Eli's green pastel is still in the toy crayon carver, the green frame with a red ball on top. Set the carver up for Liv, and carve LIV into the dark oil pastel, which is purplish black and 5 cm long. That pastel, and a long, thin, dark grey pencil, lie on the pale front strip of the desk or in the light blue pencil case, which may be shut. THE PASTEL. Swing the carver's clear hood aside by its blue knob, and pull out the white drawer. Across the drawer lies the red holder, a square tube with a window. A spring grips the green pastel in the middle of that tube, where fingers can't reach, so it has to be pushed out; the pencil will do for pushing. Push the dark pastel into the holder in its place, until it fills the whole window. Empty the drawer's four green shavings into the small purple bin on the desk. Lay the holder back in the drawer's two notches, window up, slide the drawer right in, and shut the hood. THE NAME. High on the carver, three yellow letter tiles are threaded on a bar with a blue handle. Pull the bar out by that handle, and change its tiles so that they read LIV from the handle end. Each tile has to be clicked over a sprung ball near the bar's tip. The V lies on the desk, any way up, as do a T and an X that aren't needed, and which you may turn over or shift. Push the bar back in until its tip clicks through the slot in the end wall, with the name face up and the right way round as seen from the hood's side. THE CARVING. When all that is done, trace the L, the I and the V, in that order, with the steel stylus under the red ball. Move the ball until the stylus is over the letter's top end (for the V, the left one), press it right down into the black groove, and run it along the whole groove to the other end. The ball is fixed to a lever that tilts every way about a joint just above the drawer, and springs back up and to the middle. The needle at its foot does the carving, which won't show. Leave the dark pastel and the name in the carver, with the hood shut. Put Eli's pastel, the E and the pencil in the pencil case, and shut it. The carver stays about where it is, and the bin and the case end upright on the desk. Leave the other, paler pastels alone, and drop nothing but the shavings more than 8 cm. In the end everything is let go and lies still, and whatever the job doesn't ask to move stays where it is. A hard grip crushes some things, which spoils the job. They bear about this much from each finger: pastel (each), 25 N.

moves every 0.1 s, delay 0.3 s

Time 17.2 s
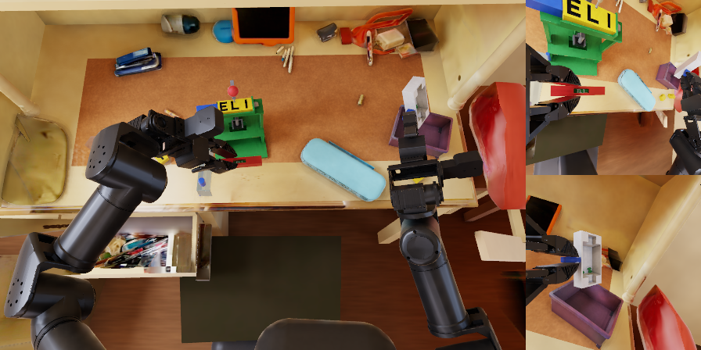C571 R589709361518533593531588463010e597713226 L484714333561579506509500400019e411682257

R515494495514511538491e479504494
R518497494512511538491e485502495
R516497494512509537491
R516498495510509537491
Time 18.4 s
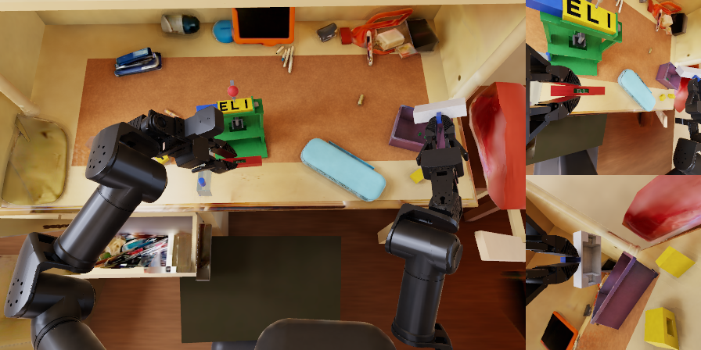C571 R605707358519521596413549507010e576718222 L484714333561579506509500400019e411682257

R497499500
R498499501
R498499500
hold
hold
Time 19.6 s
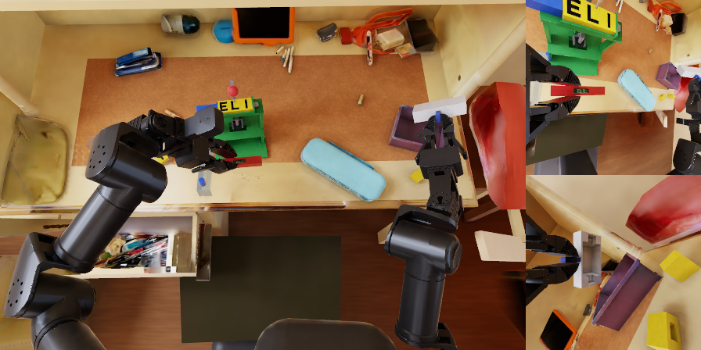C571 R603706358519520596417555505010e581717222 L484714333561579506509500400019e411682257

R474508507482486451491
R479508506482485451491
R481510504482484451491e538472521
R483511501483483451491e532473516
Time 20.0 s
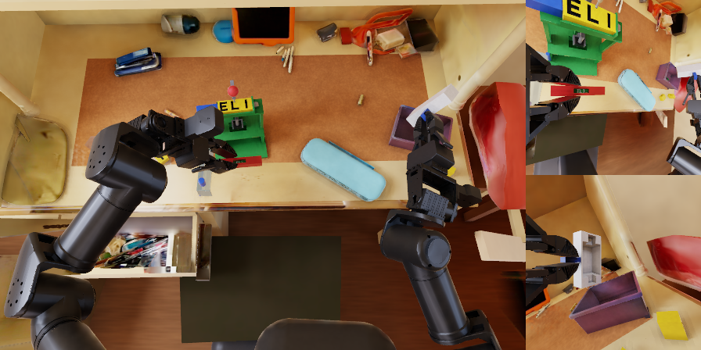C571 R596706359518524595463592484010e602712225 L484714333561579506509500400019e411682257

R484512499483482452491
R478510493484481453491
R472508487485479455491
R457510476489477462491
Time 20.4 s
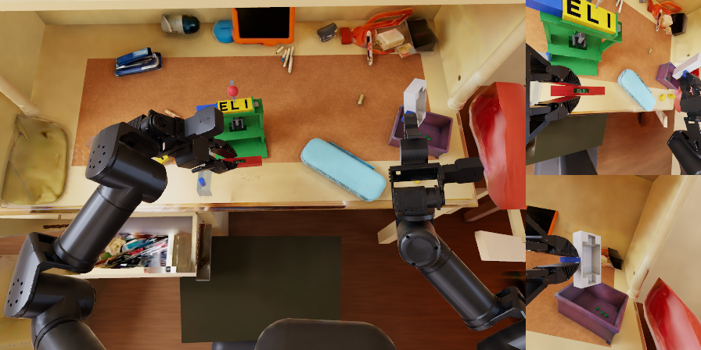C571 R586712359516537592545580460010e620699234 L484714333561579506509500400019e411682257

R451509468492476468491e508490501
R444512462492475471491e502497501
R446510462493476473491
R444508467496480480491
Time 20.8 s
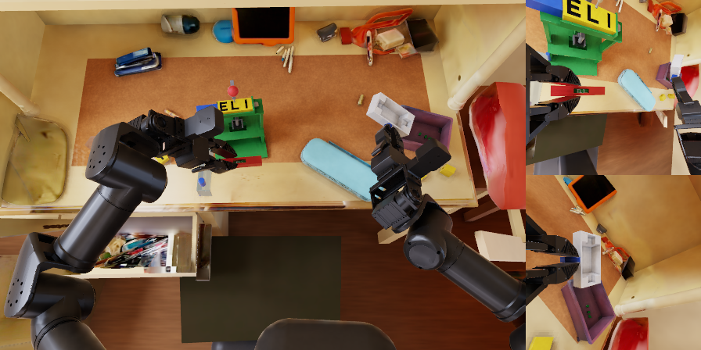C571 R570717350510544589591533474010e627690239 L484714333561579506509500400019e411682257

R441506470498483486491
R437507473499487493491
R436505476500490498491e464530505
R436505480500493501491e454536502
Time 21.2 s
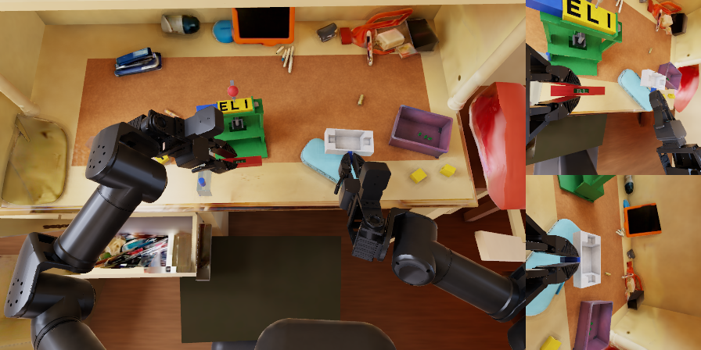C571 R551721337499549587600504499010e625691242 L484714333561579506509500400019e411682257

R439506484500497501491
R441508489
R440509490
R447514495e445521494
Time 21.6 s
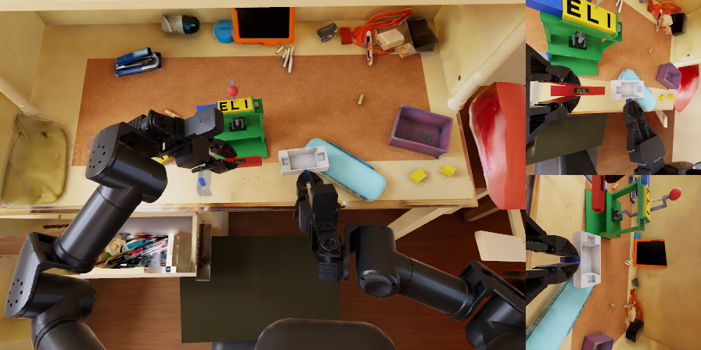C571 R522724326489550586599500512010e607702245 L484714333561579506509500400019e411682257

R453520499e450518489
R464528500
R470526503
R483522503
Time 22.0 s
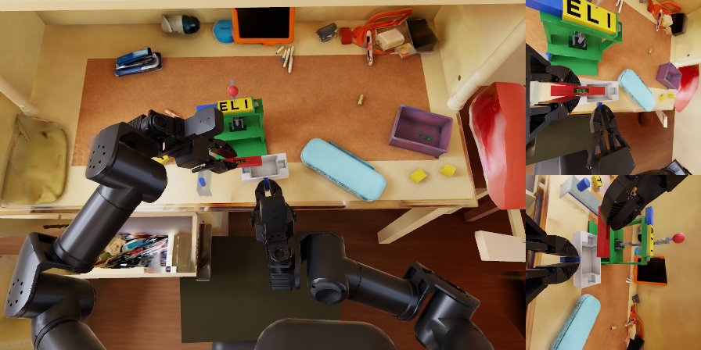C571 R501727323489549587599500513010e589710246 L484714333561579506509500400019e411682257

R492517502
R499509502
R500503501
hold
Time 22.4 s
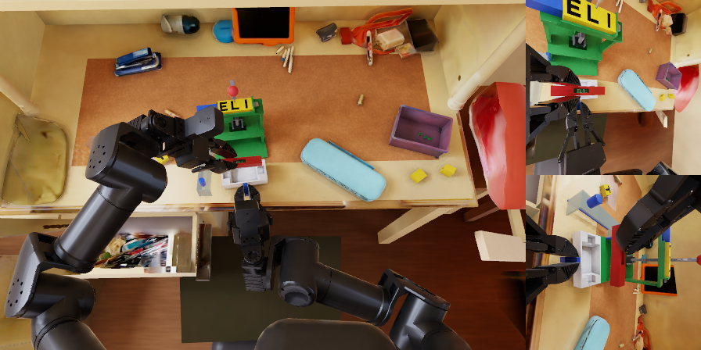C571 R491737324489550586599500513010e578712244 L484714333561579506509500400019e411682257

hold
R501501501500500500521
R501501501500500500521
R501501500500500500518
R501501500500501500508
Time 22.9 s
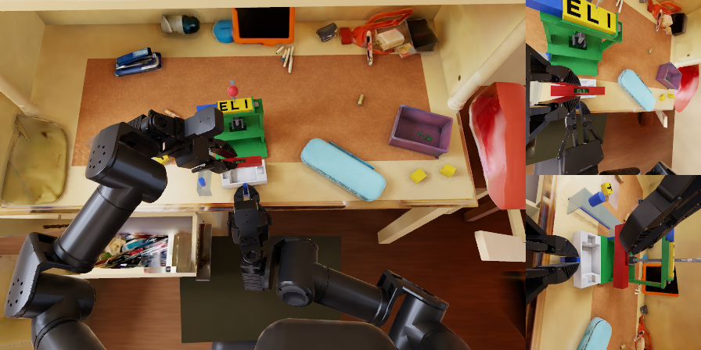C571 R490738324489550586599500513011e577713243 L484714333561579506509500400019e411682257

hold
hold
hold
hold
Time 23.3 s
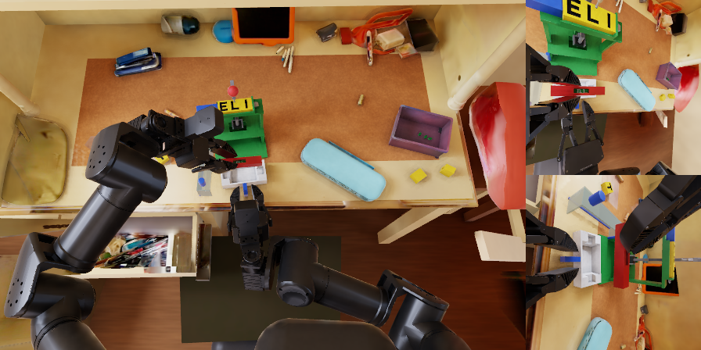C571 R491738324489550586599500513029e577713243 L484714333561579506509500400019e411682257

R501491492
R503483484499499500500
R516484490498493500540
R530489500498489499540
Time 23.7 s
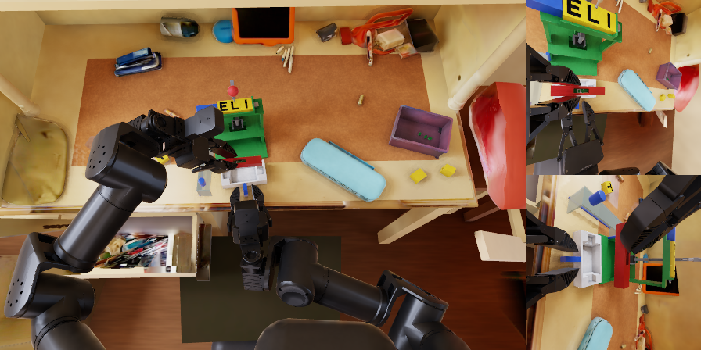C571 R491738324490550586599500512029e578712243 L484714333561579506509500400019e411682257

R551490512498484497540
R560488515497479498535e579469502
R572485521497479497523e583457498
R570486518496478497514
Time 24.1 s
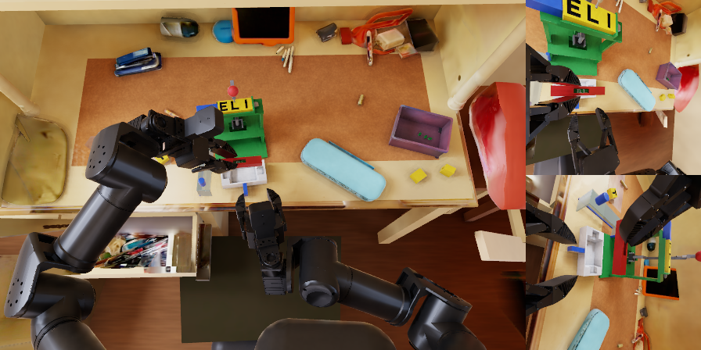C571 R500734320476555580596500529067e595707244 L484714333561579506509500400019e411682257

R572487520497478496505
R573489519497478495500
R572495519497479495500
R570500519497480495500e525463487
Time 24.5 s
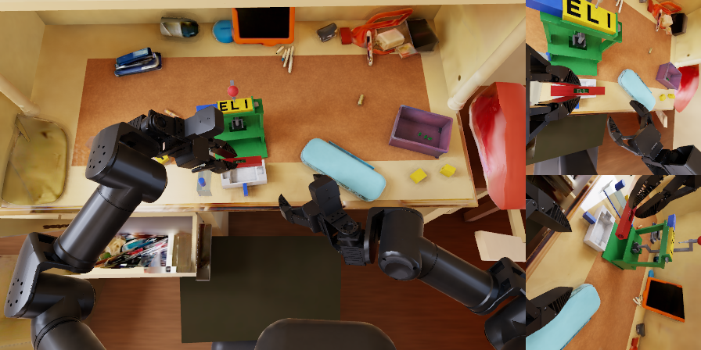C571 R524731326455560566583500556090e621692244 L484714333561579506509500400019e411682257

R554504514497485497500e512481491
R538506510497491498500
R518505505499496499500
R508501504
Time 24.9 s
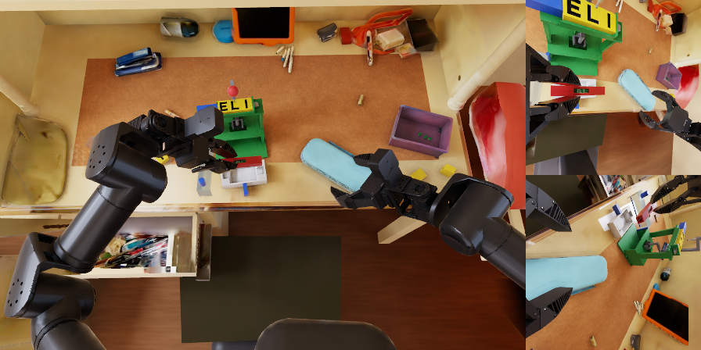C571 R550729332440565546561500579090e637673240 L484714333561579506509500400019e411682257

hold
hold
hold
hold
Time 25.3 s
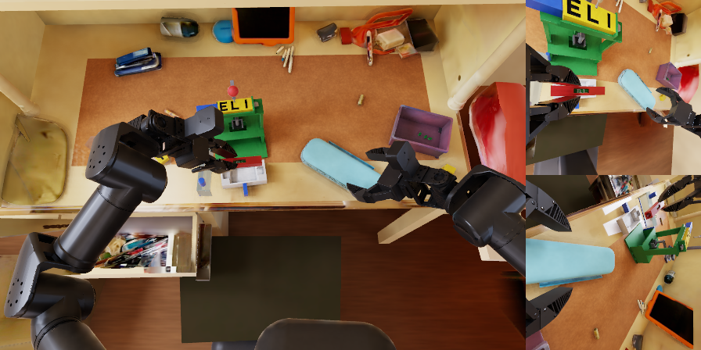C571 R556731334438567542556500583090e638671240 L484714333561579506509500400019e411682257

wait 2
R496507504
R493514508
R488515509
R487512509
R491506505499499500495
R497502502499500500495
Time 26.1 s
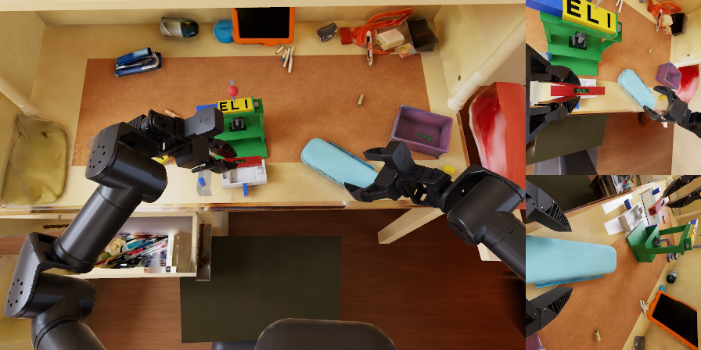C571 R555734336439567542556500583090e637673241 L484714333561579506509500400019e411682257

R500499502500500500495
R499499501500500500492
R499499501500500500492
R499499500500500500492
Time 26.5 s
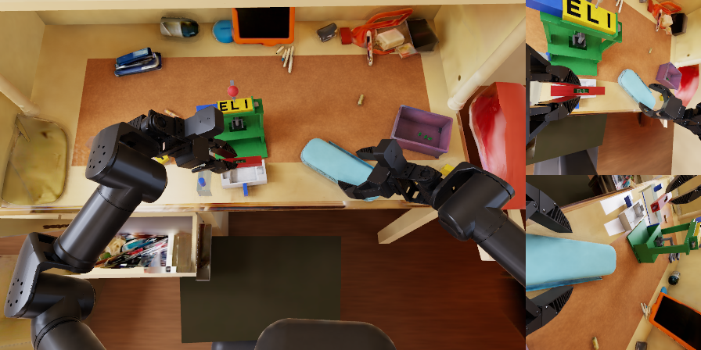C571 R553737338439567541556500583087e634676244 L484714333561579506509500400019e411682257

R499499500501500500492
R499499500500500500492
R500500500500500500492
R500500500500500500492
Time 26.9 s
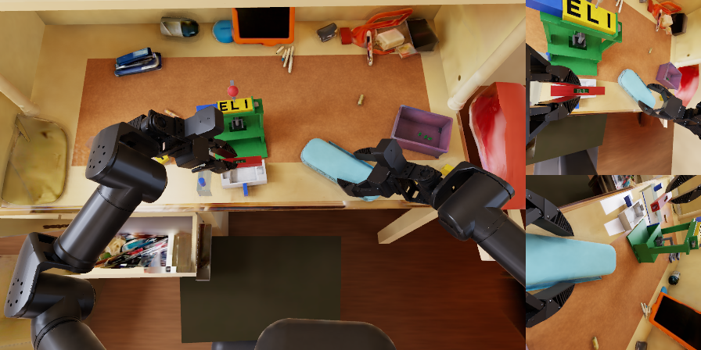C571 R552737338439567541556500583078e634676244 L484714333561579506509500400019e411682257

R500500500500500501494
R500500500500500501495
R500500500500500500495
R500500500500500500506
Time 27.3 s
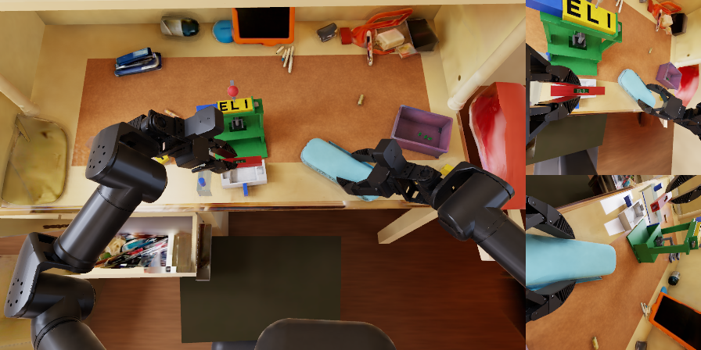C571 R552737338439567541556500583072e634676244 L484714333561579506509500400019e411682257

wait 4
R501497501495500504500
R501494501489500508500
R502492503486501510500
R502492504485501510500
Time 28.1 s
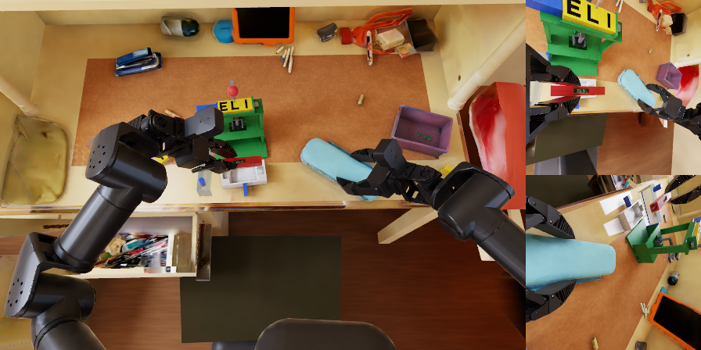C571 R552737338437567540556502583071e634676244 L484714333561579506509500400019e411682257

R503491505484500510500
R503491506484500511500
R503491507485501511500
R503494505484501511500
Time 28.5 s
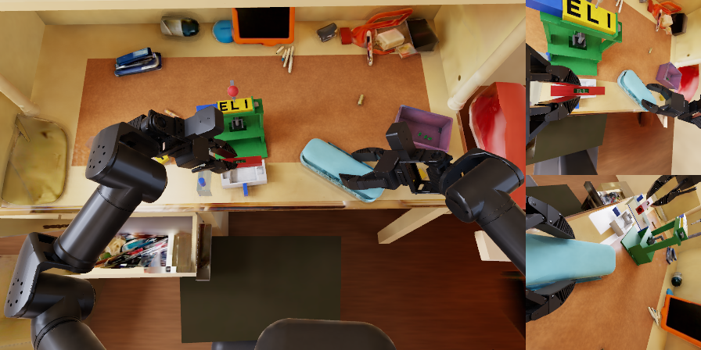C571 R552734337428565526553527580071e632676248 L484714333561579506509500400019e411682257

R503494505484501511500
R504494506484501511500
R500500500500500500500
R500500500500500500500
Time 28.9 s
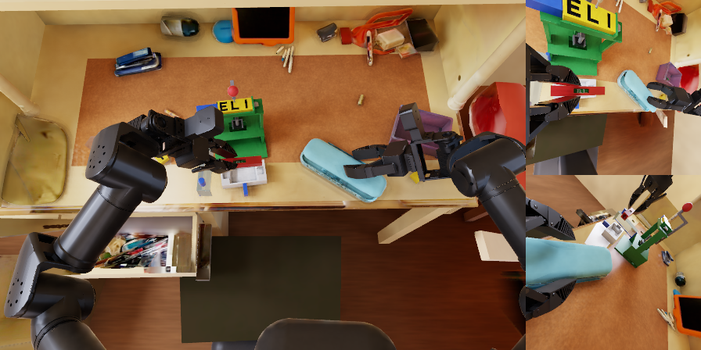C571 R553730339418556512547553571068e627676255 L484714333561579506509500400019e411682257

R498497496497499503500
R501500502
hold
hold
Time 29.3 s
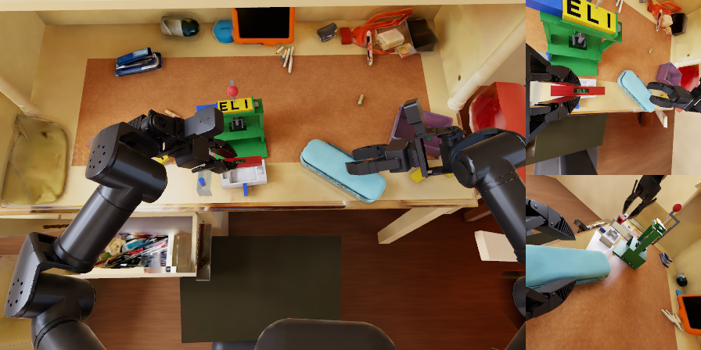C571 R553729339415552507543562566068e625676258 L484714333561579506509500400019e411682257

hold
R503500498503500498521
R507498497506500495521
R507501494515500489517
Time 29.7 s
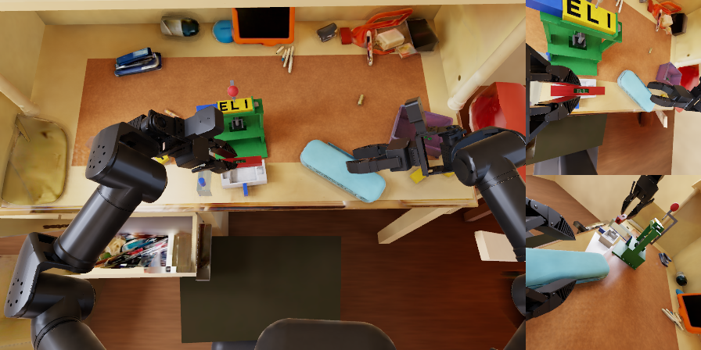C571 R553729339415552507543562566068e626675257 L484714333561579506509500400019e411682257

R503504492523499484507
R499507485526498482500
R498506485526498482500
R497505486520498485500
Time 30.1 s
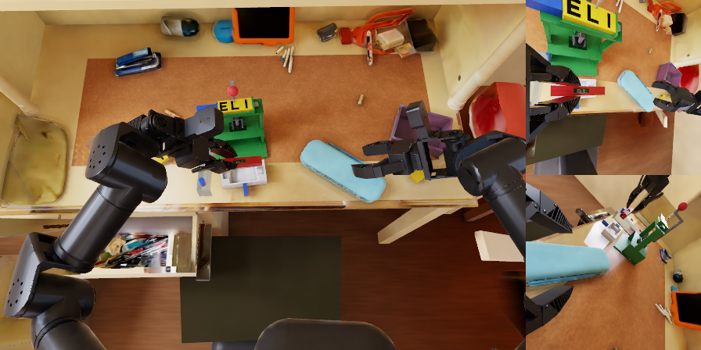C571 R556730339422560517551545574088e630674253 L484714333561579506509500400019e411682257

R497504488515498489500
R498502493508499495500e504502488
R498502495e500504494
hold
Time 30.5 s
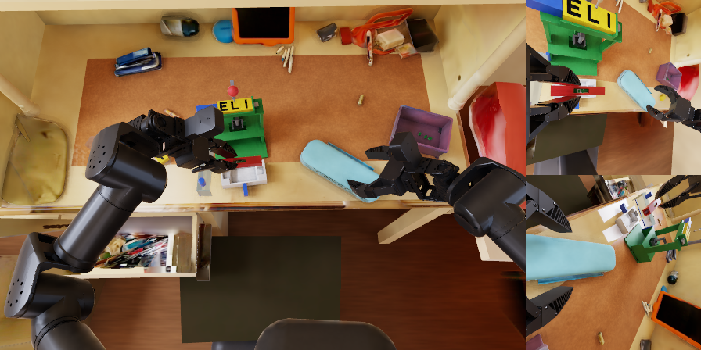C571 R557732335436567538556506583088e637672242 L484714333561579506509500400019e411682257

hold
hold
hold
hold
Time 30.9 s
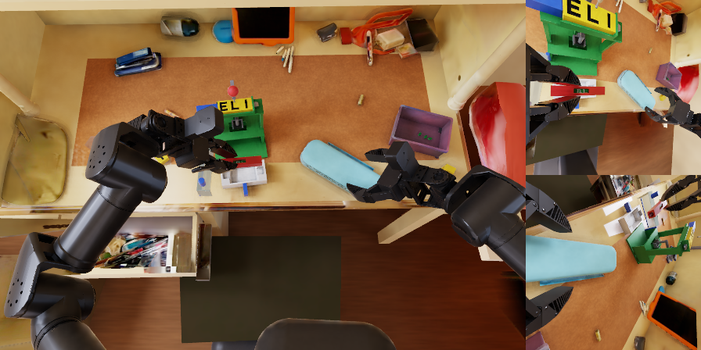C571 R556732334438567541555501583088e637674240 L484714333561579506509500400019e411682257

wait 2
R495506503502500499500
R490512506503500498500
R488514505
R491512505
R497507505501501499495
R500503502500501499495
R501501501500500500495
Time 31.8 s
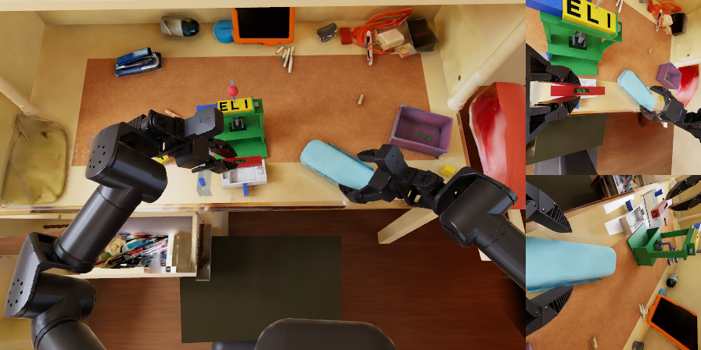C571 R552736336439567542555498584088e635676241 L484714333561579506509500400019e411682257

R500499501500500500494
R500500501500500500494
R500500501500500500494
R500500500500500500494
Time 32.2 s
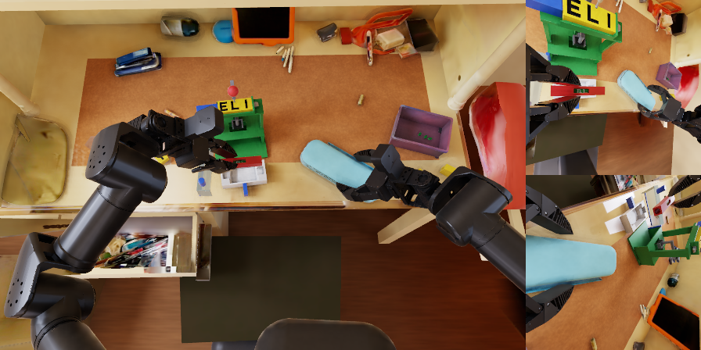C571 R552737336439567543555497583083e634677242 L484714333561579506509500400019e411682257

R501500501500500500494
R500500501500500500494
R500500500500500500494
R500500500500500500494
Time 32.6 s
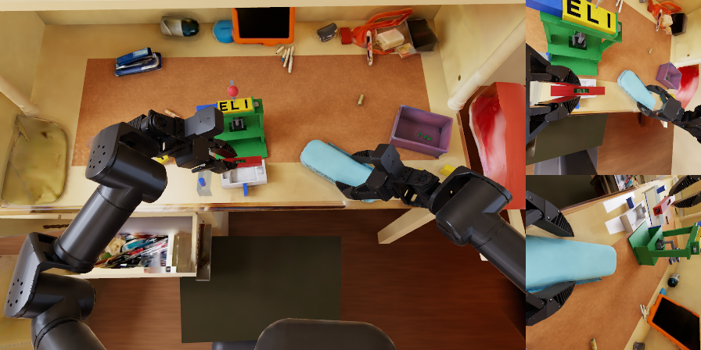C571 R552737336439567542555497583076e634677242 L484714333561579506509500400019e411682257

R500500500500500500494
R500500500500500500494
R500500499500500500495
R500500500500500500507
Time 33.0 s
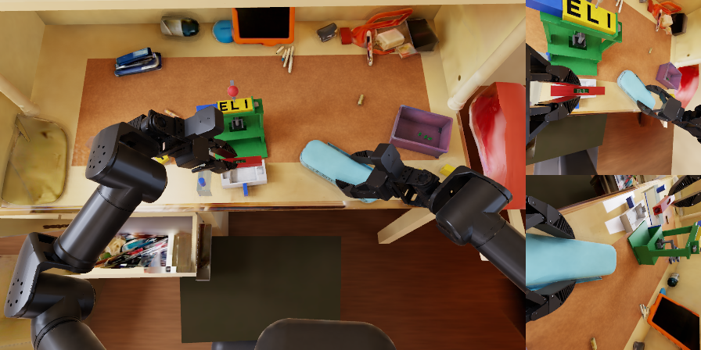C571 R552737337439567543555497583072e634677242 L484714333561579506509500400019e411682257

hold
hold
hold
hold
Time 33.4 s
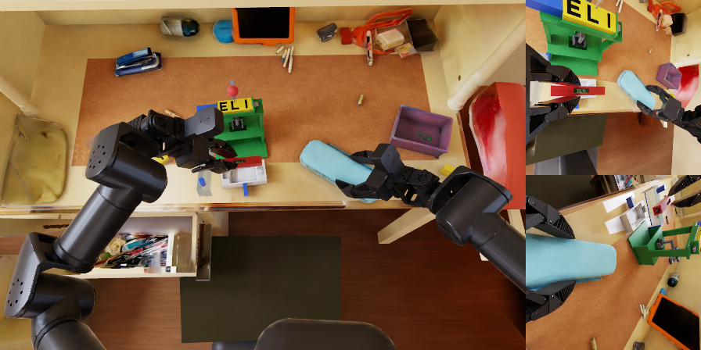C571 R552737337439567543555497583072e634677242 L484714333561579506509500400019e411682257

R501497500494500504500
R501494500488500509500
R502493503487501510500
R503494504487501509500
R502496504493501505500
R502498503
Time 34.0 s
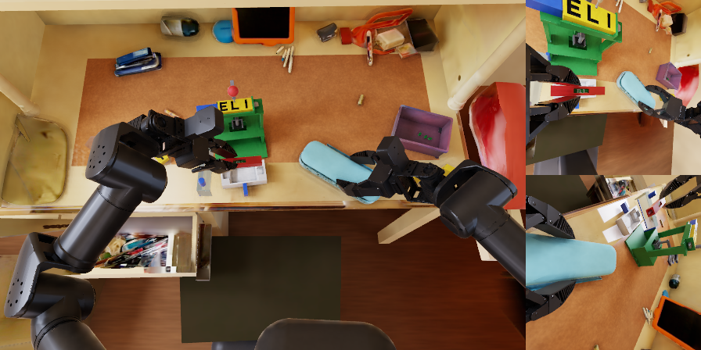C571 R551736336434566535554511583072e634677244 L484714333561579506509500400019e411682257

hold
hold
hold
R501497501495500503500
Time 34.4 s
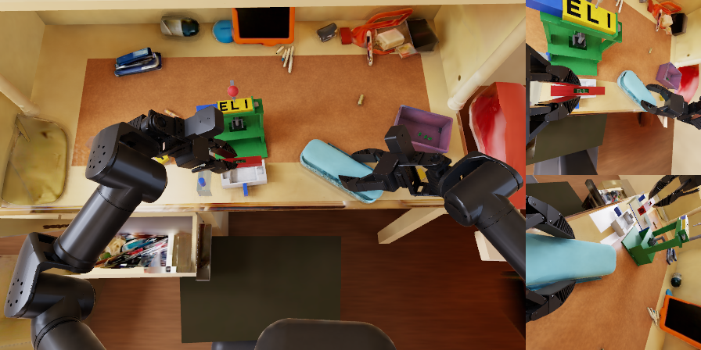C571 R552735337430565530554521581072e632677246 L484714333561579506509500400019e411682257

R501495502490500506500
R502494505487500508500
R502493505487500510500
R503493506486501510500
R503494505486501509500
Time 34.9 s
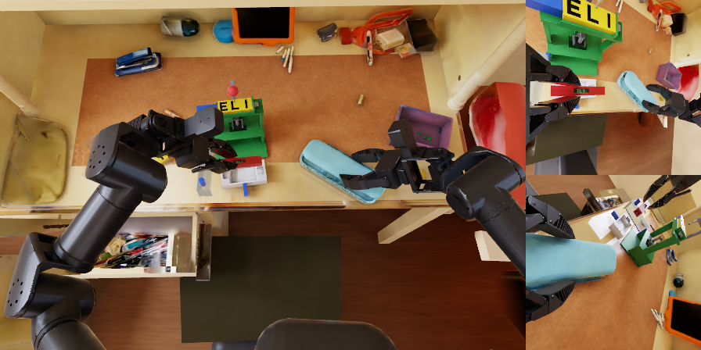C571 R552734336426564523552532579072e631677249 L484714333561579506509500400019e411682257

R502494506486500510500
R503495506486500510500
R504496506487501508500
R503496505489501507500
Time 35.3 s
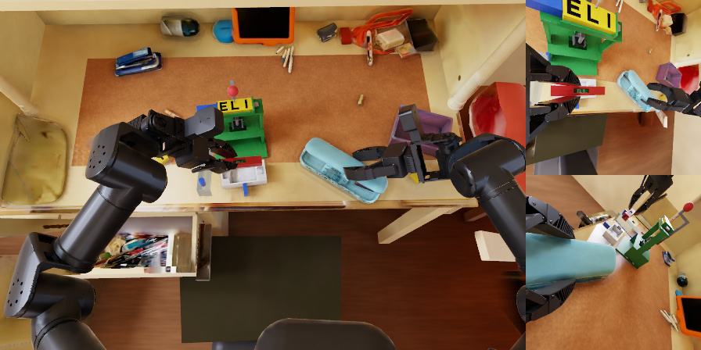C571 R553731338418556510546555570072e626677255 L484714333561579506509500400019e411682257

R502498503494500504500
R501500502
hold
hold
